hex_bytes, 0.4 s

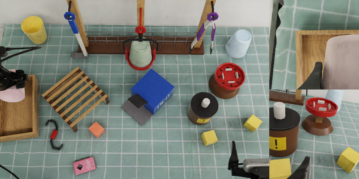R 308 743 170, 9 34 94, 98 -18 -3, 100. L -392 768 376, -3 95 32, 99 -1 13, 66. Camera 862, -2 91 41, 100 2 0

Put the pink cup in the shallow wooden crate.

8008008008008008000007527F49F48068037F3757
